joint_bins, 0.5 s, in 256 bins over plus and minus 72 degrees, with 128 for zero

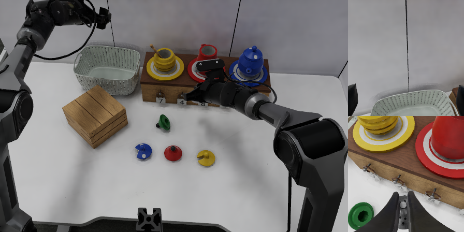R joints 26 109 -71 31 7 -27, 465 -72 151, 66 40 -64, 43 -89 -11, 7. L joints 1 117 -114 -13 36 20, 597 249 298, 81 -17 -56, -24 -97 -5, 99. Camera -205 -59 891, 61 5 -79, 9 -100 0

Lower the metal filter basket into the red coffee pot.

123 142 80 86 158 165 0 128 128 128 128 128 128 254
